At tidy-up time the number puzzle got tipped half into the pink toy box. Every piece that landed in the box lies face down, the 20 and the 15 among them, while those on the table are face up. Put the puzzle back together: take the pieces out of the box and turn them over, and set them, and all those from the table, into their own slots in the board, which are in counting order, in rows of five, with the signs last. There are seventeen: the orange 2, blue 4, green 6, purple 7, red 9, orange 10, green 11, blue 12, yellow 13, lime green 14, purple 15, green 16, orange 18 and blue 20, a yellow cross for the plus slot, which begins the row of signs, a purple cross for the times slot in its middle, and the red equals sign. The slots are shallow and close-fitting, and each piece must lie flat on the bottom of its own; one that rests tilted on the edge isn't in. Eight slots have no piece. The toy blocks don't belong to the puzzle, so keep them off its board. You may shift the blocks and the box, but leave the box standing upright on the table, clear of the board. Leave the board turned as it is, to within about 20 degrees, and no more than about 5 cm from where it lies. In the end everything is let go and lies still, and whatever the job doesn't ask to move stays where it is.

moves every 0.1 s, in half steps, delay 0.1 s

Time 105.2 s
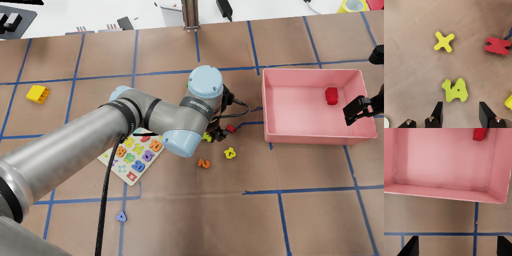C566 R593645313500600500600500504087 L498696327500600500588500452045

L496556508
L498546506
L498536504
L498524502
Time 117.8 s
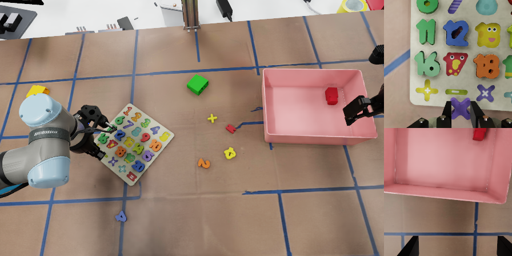C566 R593645313500600500600500504087 L410696312500600500583500444024

L546526483500506500490
L524518488
L512510494
L506504496
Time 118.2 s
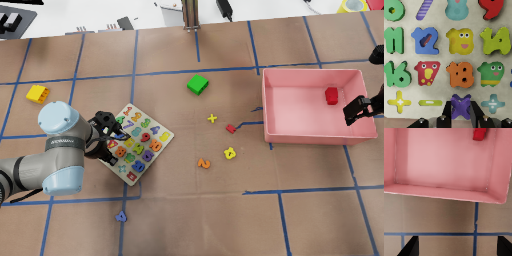C566 R593645313500600500600500504087 L417699310500600500581500441024

L504502498
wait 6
L498504500
L496510502500502500490
L496510502
L498510502
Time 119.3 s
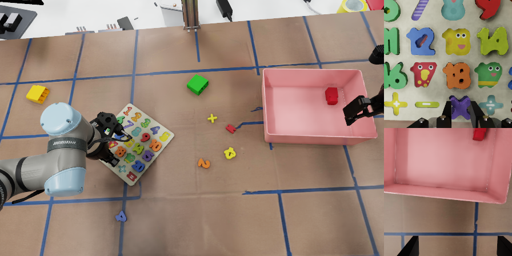C566 R593645313500600500600500504087 L418700309500600500581500441024

L498508500
L498506500
L498506500
L498504500
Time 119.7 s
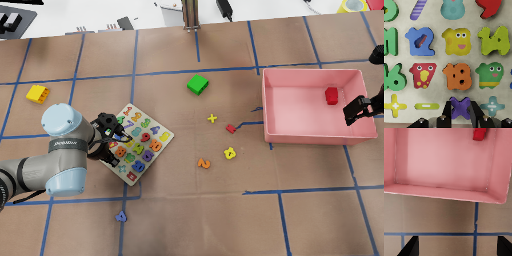C566 R593645313500600500600500504087 L418701309500600500580500440024

L498504500
hold
L498504500
L500504502
hold
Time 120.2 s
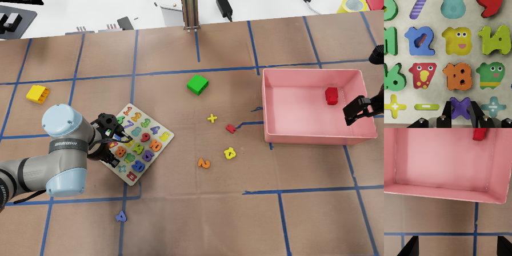C566 R593645313500600500600500504087 L418702309500600500580500440024

hold
hold
hold
L500500500500500500514
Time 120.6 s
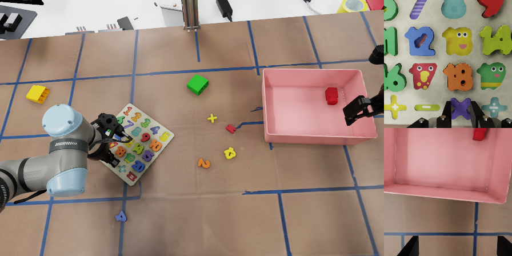C566 R593645313500600500600500504087 L418702309500600500580500440024

L500500500500500500506
L500498500500500500506
L500498500500500500506
L500486500
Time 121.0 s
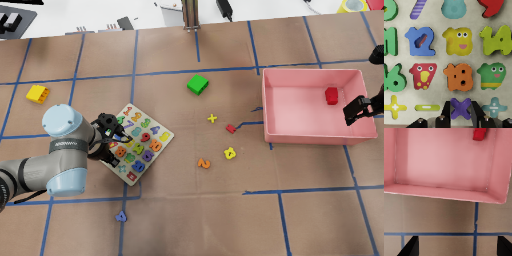C566 R593645313500600500600500504087 L418702310500600500580500440029

L500472500
L476452516500494500510
L452436535502488502510
L409436563500480500510
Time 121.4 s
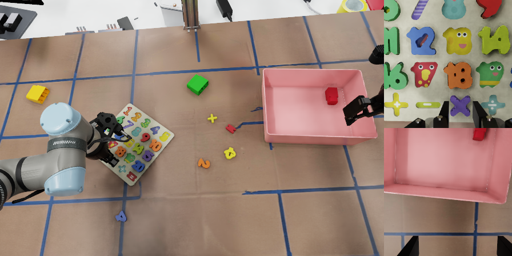C566 R593645313500600500600500504087 L417700310500600500580500441030

L375442587500472500510
L349456604500466500500
L331468616500464500500
L327482618500462500500
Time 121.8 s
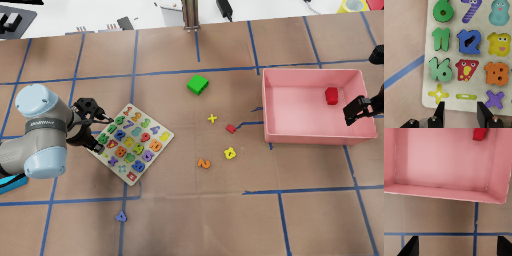C566 R593645313500600500600500504087 L404693319500600500586500449041

L325492618500462500500
L343504606500466500500
L359514594500470500500
L395522569500478500500
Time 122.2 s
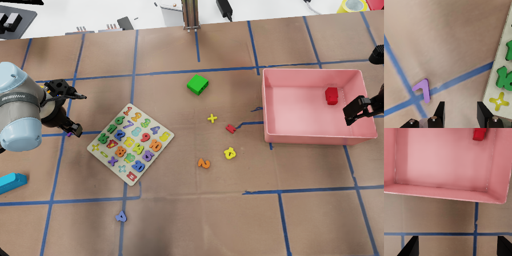C566 R593645313500600500600500504087 L384692333500600500593500463041

L427528549500484500500
L456522529500490500500
L476516518
L488508510
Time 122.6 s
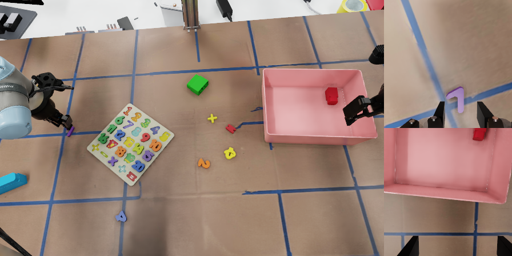C566 R593645313500600500600500504087 L374694339500600500595500470041

L494504506
L496500502
L500498500
L500498500
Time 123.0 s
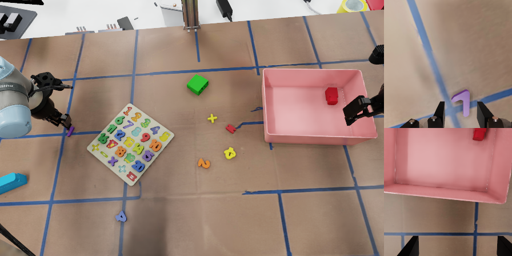C566 R593645313500600500600500504087 L372696341500600500596500471041

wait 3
L502516498
L502534498
L502546498
L502556496
L502548498
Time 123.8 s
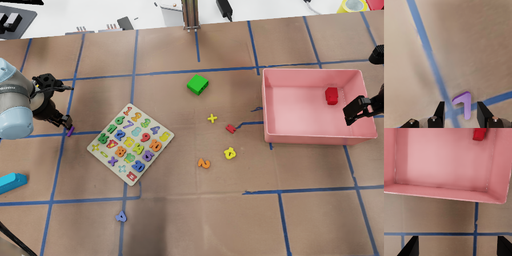C566 R593645313500600500600500504087 L372698341500600501596500471041

L502536498
L502524498
L502514498
L502508498498500500460
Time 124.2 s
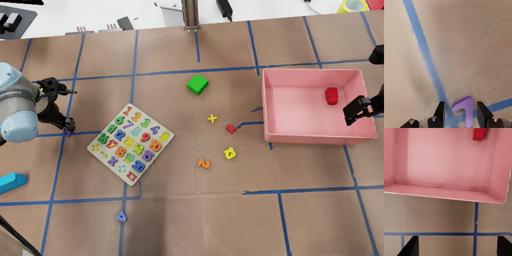C566 R593645313500600500600500504087 L372702341500600501596500471041

L502504498498500500460
L502502498498500500460
hold
L500498500500500500472
